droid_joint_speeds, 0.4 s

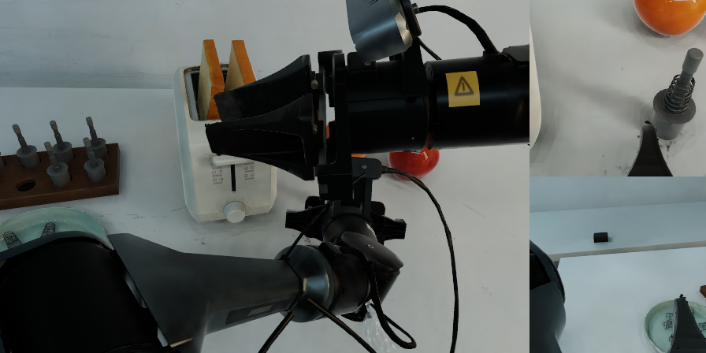R joints 26 88 -69 -91 -56 76, 272 46 326, 10 98 -18, 99 -10 -1, 29. L joints -54 132 -93 84 41 -113, 439 -90 61, 85 -11 -51, -12 -99 0, 47. Camera 19 29 507, 73 -2 -68, -1 -100 2

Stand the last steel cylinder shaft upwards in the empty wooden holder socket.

[0.00, 0.00, 0.00, 0.00, 0.00, -0.01, 0.70, 0.08, 0.15, -0.17, 0.01, -0.06, 0.04, 0.52]
